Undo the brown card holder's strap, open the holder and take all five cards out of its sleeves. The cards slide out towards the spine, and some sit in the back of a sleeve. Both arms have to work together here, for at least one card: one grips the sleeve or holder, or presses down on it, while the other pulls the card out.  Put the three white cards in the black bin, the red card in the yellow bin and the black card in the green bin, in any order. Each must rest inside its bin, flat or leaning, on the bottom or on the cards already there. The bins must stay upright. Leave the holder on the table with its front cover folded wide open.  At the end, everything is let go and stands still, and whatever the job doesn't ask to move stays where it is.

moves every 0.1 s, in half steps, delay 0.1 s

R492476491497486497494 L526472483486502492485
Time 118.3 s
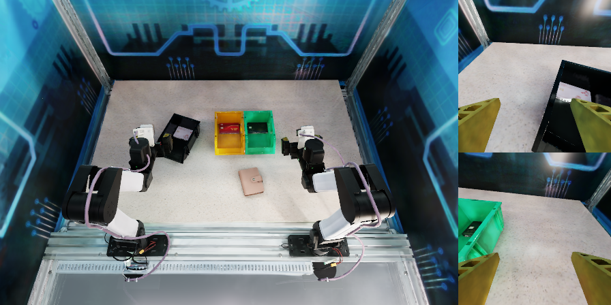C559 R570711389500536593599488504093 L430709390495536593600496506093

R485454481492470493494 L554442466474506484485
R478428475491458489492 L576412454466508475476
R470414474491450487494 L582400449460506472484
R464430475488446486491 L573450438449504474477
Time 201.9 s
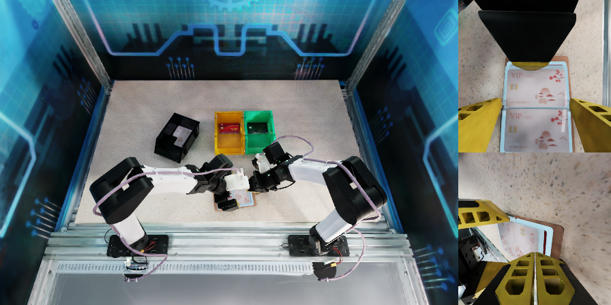C559 R519729340437577494576563514000 L510729337556582509516500401091

R519530479491500487500 L498504499
R519530479491500487500
R519530479492500485500
R518530480492500485500 L498506499499500502500
R518530480491500487500 L496510499497500503500
R519528479491500487500 L496510499
R519528479491500487500 L496510499
R519530479491500487500 L496510499
R518530480491500487500 L496510499
R518530480492500485500 L496510499
R519530479492500485500 L496510499
R519530479491500487500 L497510497
R519528479491500487500 L496510499
R519528479491500487500 L496510499
R519530479491500487500 L496510499
R519530479491500487500 L494510498
R518530480492500485500 L492512498
R519530479492500485500 L492514498
R518528480491500487500 L492512498
R519528479491500487500 L493512496497498503489
R519528479491500487500 L493512496497500503489
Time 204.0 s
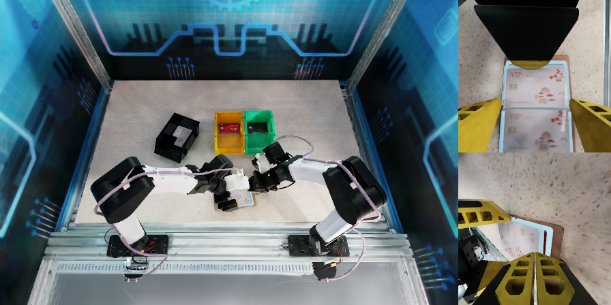C559 R519729340437577494576563514000 L510729337556583509516500401089

R519530479491500487500 L493512496497500503493
R519530479492500485500 L493512496497498503495
R519530479492500485500 L493514496
R518530480491500487500 L493512496
R519528479491500487500 L493512496497500503506
R519528479491500487500 L493512496
R519528479491500487500 L493512496
R519530479492500485500 L493512496
R518530480492500485500 L493512496
R519530479491500487500 L493512496
R519528479491500487500 L493512494
R519528479491500487500 L493512494
R518530480491500487500 L493512494
R519530479492500485500 L493512496
R519530479492500485500 L493512496497500503514
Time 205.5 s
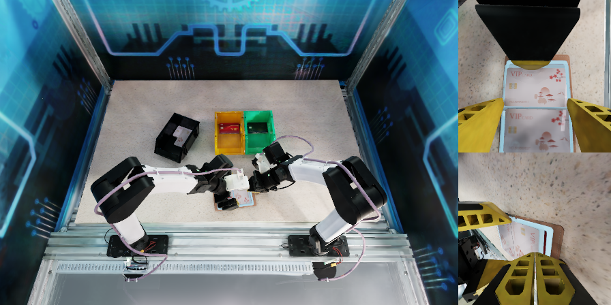C559 R519729340437577494576563514000 L510729337556582509516500401084

R518530480491500487500 L493512496497500503507
R519528479491500487500 L493512494497500503505
R519528479491500487500 L492512493
R519530479491500487500 L492512493
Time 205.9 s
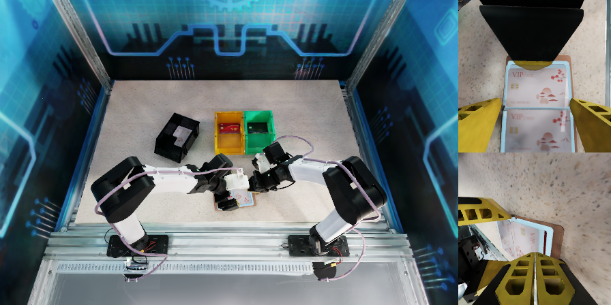C559 R519729340437577494576563514000 L510729337556582509516500401091

R519530479492500485500 L492512493
R519530479492500485500 L492512493
R519530479492500485500 L492512493
R519528479491500487500 L493504494
R519528479491500487500 L497496497
R519528479491500487500 L499486498502500501500
R519528479491500487500 L501478496505500497500
R519528479491500487500 L501480496505500497500
R519530479491500487500 L501480496505500497500
R519530479492500485500 L501480496505498497500
R519530479492500485500 L501480496505498497500
R519530479492500485500 L501480496505500497500
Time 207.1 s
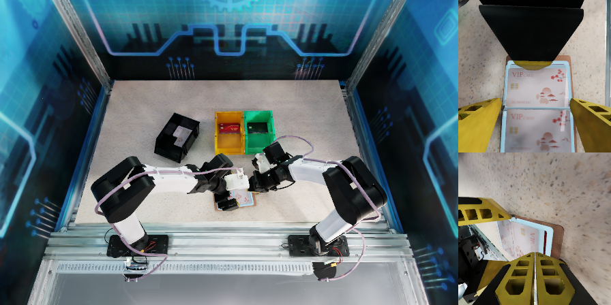C559 R519729340437577494576563514000 L510729337556582509516500401091

R519528479491500487500 L499482498
R519528479491500487500 L496488501
R519528479491500487500 L494496500
R519528479491500487500 L492504498
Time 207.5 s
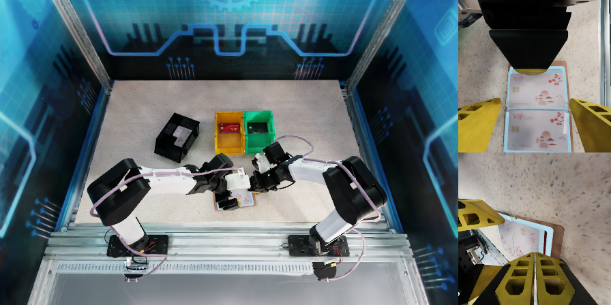C559 R519729340437577494576563514000 L511726337558581511516502401091

R519528479491500487500 L492508498
R519530479491500487500 L494506498
R519530479492500485500 L496504499
R519530479492500485500
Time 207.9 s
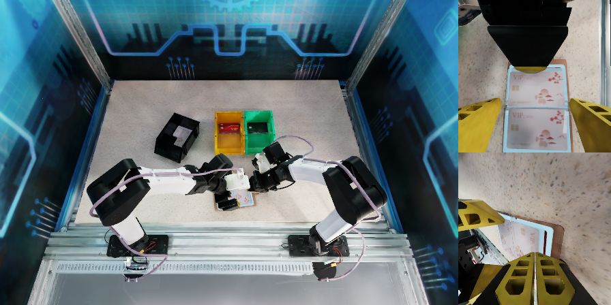C559 R519729340437577494576563514000 L510727337557581511516502401091

R518530480492500485500
R519528479491500487500 L498506501
R519528479491500487500 L499510502498498501500
R519528479491500487500 L500510500
R519528479491500487500 L502508501
R519528479491500487500 L500512500
R519530479491500487500 L500516500497500503500
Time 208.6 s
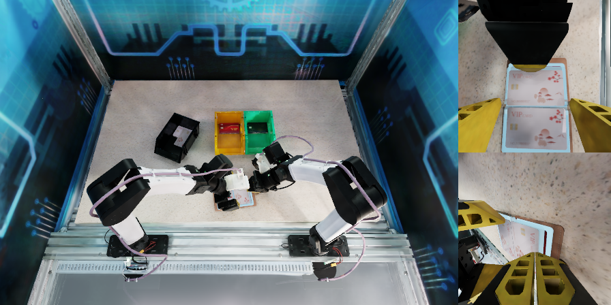C559 R519729340437577494576563514000 L510727336557582511516502401091

R519530479492500485500 L498520499
R519530479492500485500 L500522500496500505500
R519530479492500485500 L500520500496500505500
R519528479491500487500 L500520500
R519528479491500487500 L500520500
R519528479491500487500 L500520500
R519528479491500487500 L500520500
R519528479491500487500 L499516502
R519530479492500485500 L503506503
R519530479492500485500 L503500503
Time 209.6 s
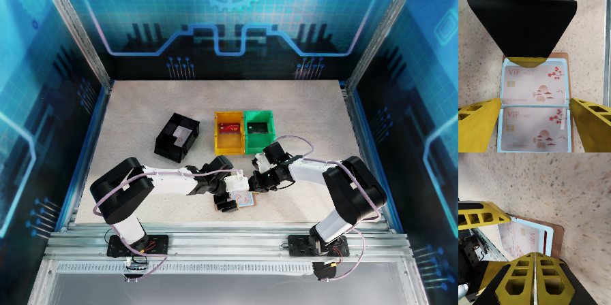C559 R519729340437577494576563514000 L509730336555583509516500401091

R519530479492500485500 L503500503
R519528479491500487500 L503500503
R519528479491500487500 L503500503
R519528479491500487500 L503500503500500500488
R519528479491500487500 L503500503501500498488
R519528479491500487500 L503500503501500498493
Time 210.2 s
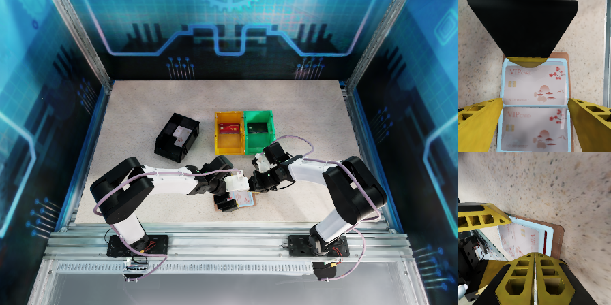C559 R519729340437577494576563514000 L509730336555583509516500401085

R519530479491500487500 L504500501501500498495
R519530479492500485500 L504500501501500498495
R519530479492500485500 L504500501501500498495
R519530479492500485500 L504500501501500498505
R519528479491500487500 L504500501
R519528479491500487500 L504500501
R519528479491500487500 L504500501
R519528479491500487500
R519528479491500487500 L503500503
R519530479491500487500
R519530479492500485500 L504500501
R519530479492500485500 L504500501
R519530479492500485500 L504500501
R525532480491500487500 L499496502501500490500
R529536481491500487500 L498492501503500484500
R533542481491500487500 L496490499504500480500
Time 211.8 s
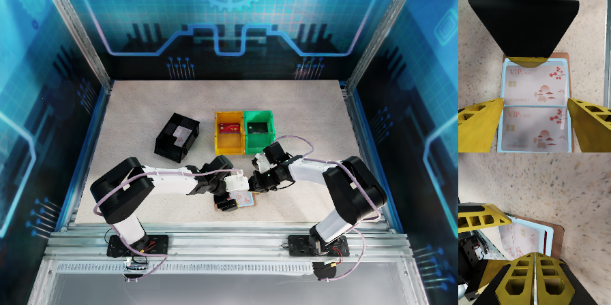C559 R519729340436577494576564514000 L509730336556582509516500401085

R537544482492500485500 L492488498504500480500
R535544481492500483500 L490486497503500482500
R535544481493502481500 L486486498502500486500
R535544481494502479500 L480484496502500488500
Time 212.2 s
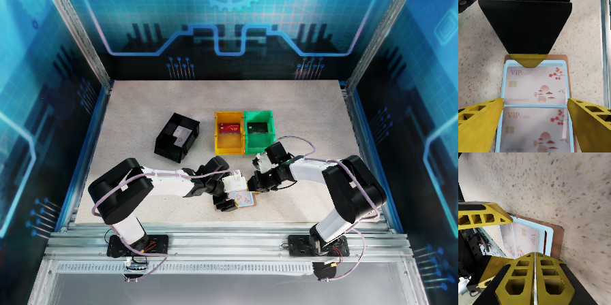C559 R519729340434574493573567515000 L509730336562578510516500401085

R535544481492502479500 L475484495500500492500
R535544481492502477500 L467484492
R535544481492504477500 L461484491501500498500
R535544481492504477500 L453486488
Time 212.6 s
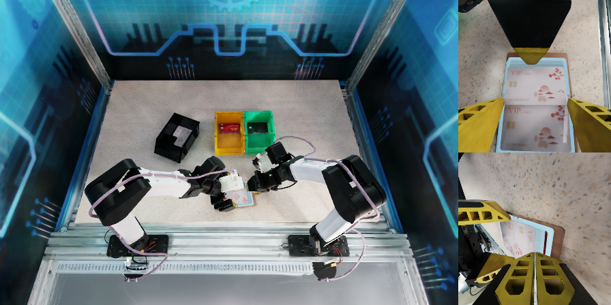C559 R519729340433574493572567515000 L507729336563577511517500401085

R537544482492504477500 L448486487499500502500
R537544482492504477500 L443486487
R535544481492504477500 L441486487
R535544481493504475500 L455486489
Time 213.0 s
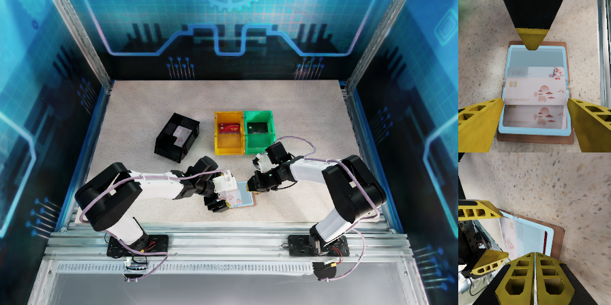C559 R519729340433574493572567515000 L500729335562578511518499402084

R535544481492504477500 L460486488502504501500
R535544481493504475500 L464488487
R535544481491504474500 L463488485502504501500
R535544481491504474500 L470484481
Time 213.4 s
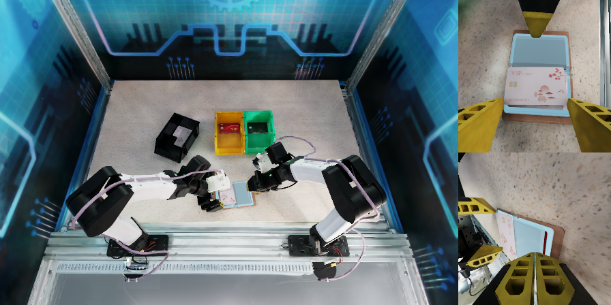C559 R519729340433574493572567516000 L495729336561579512520500402084

R535544481490504476500 L479478481501506498500
R535544481490504476500 L484474483501508498500
R535544481491504474500 L484474485501506496500
R535544481491504474500 L486472485501508496500
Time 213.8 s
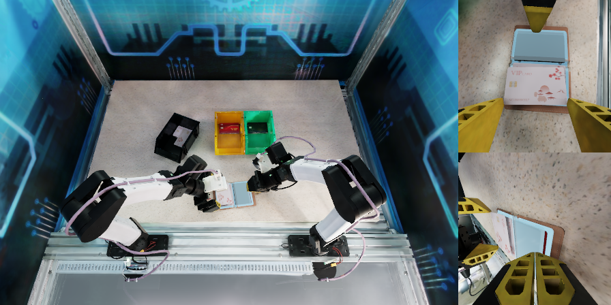C559 R519729340433574493572567516000 L492727335560579512520500402084

R535544481490504476500 L491470487502508494500
R535544481490504476500 L496474486502508494500
R535544481493504475500 L500478487500508494500
R535544481491504474500 L501478490502506492500
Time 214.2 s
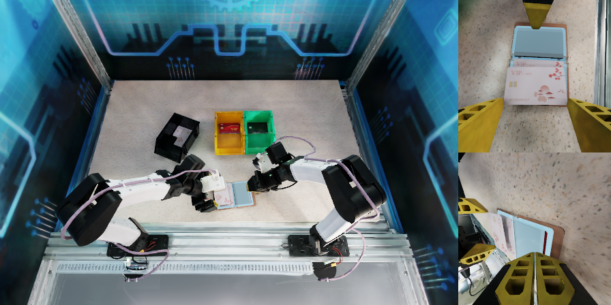C559 R519729340433574493572567516000 L491727334559580511520499402084

R535544481490504476500 L503476490502506492500
R535544481490504476500 L505476491502506492500
R535544481491504474500 L502482492502506492500
R535544481491504474500 L502490494501504496500
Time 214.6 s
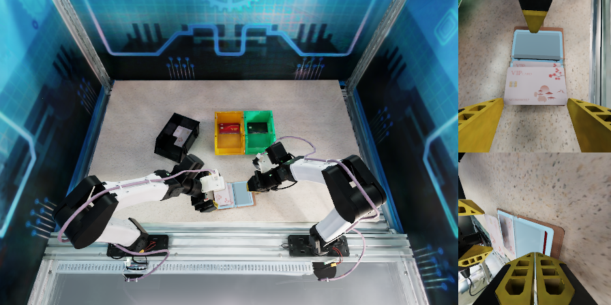C559 R519729340433574493572567516000 L491724334561578511518500402084

R535544481490504476500 L499498496
R535544481490504476500 L497502495
R535544481491504474500 L499502498
R535544481493504475500
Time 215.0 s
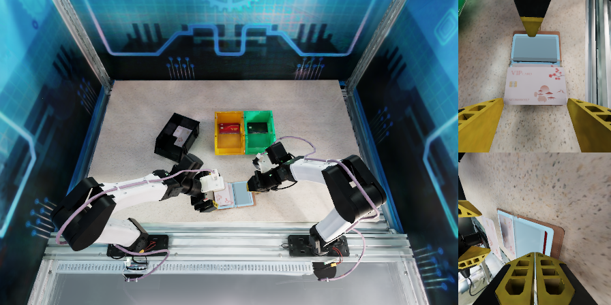C559 R519729340433574493572567516000 L491723334562578511517500401084

R535544481491504474500
R535544481490504476500
R535544481491504474500 L499504498
R535544481491504474500
R535544481492504477500
R535544481491504474500
R535544481491504474500
R535544481491504474500
R525512487490504476500 L479466523507508506500
R514480494492504477500 L456432541514514515500
R507456496499496477500 L442398560521522519500
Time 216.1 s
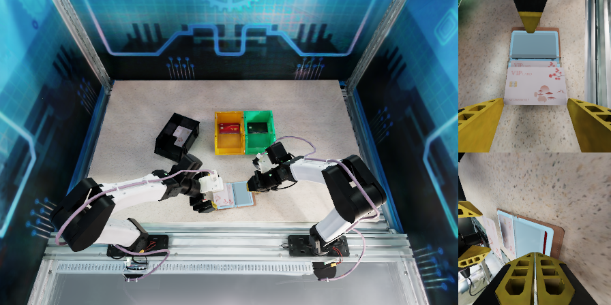C559 R519729340434575493573566515000 L489723334560579510516501401084

R499434498508488481500 L442382560525530522500
R487430494513478491500 L437408542517532526500
R484438489518472495500 L434436524510530528500
R486454485518470497500 L437456517507528527500
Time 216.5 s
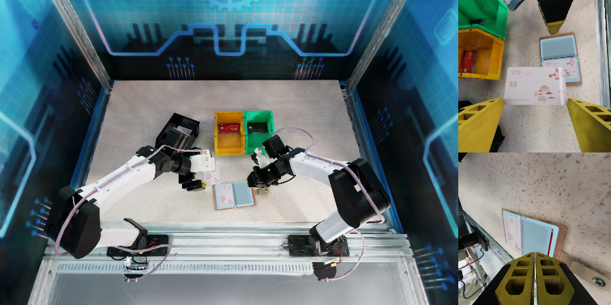C559 R519721342440580493577560522000 L480703348555582519506518402084

R489466482520468497514 L435466522507526527500
R487470488523468501509 L433472534507526525500
R487472494527468502506 L436478539507524525500
R486472498527468502507 L433486543509524526500
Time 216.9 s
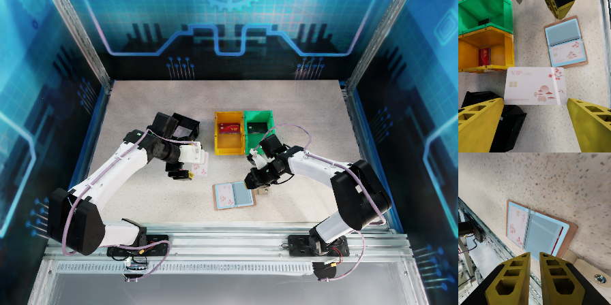C559 R518720339442581490574557536009 L470696355549585520495525403084

R484472499528468504509 L432492547510524524500
R483472501528466504505 L426494551510524524500
R484474499528466504509 L425496555510524524500
R483474501528466504509 L427496556512524524500
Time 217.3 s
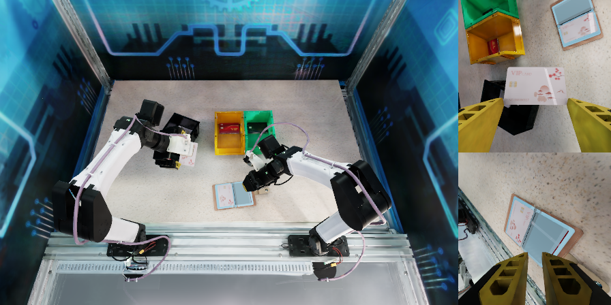C559 R517720338443581490568554550019 L461694363544587522486531406084

R482476499528466504505 L428496554512524524500
R481478501530466505510 L429498556512524524500
R479480500530464505510 L432500561510524524500
R480480503527466506505 L437504558508524523500
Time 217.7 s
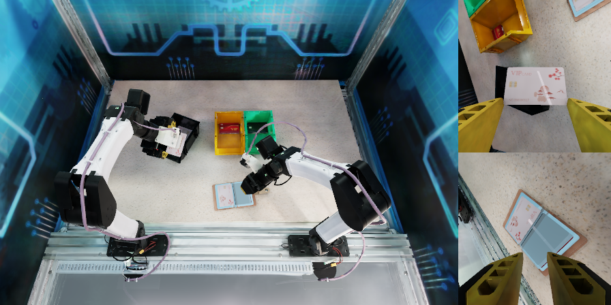C559 R516720337443582490559549565033 L450692373538589527474538411084

R477482501531462507510 L462516566500518521500
R474484503534460506510 L483526572490514518500
R475484505529468507505 L495524553488508513500
R475486507529468507510 L506534550484504512500
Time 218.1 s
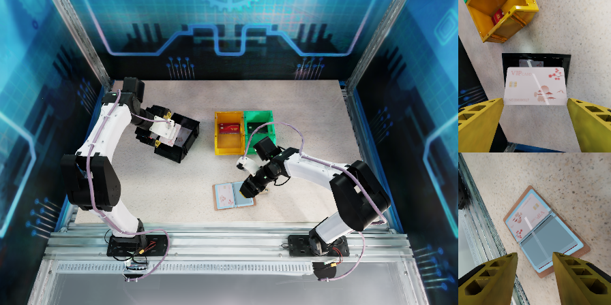C559 R515721336444582489546542578044 L444693385533590527465539415084

R475488507531466507510 L518540545480502511500
R475490505527468506505 L521536542483502509500
R474492503529464507509 L512552529478500512500
R474496503532462505509 L505562510471498514500
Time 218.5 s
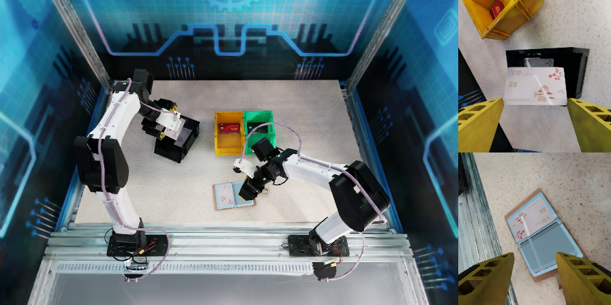C559 R513720336443582490532533589058 L448698393531593522461533414084

R472498502534456506515 L502570507468496516500
R471500500536454505510 L501582502464496516500
R473500500534456506523 L497582495464496516500
R474498503532460505519 L496572493468496516500
